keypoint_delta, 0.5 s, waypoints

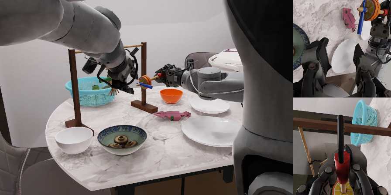R 45 225 969, -69 2 73, 11 99 8, 7. L -50 206 745, 26 69 68, 46 -71 54, 40. Camera 407, 0 32 95, 100 0 0

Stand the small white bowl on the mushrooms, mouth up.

R463474501496510497510486510 L413523459494539476490527452
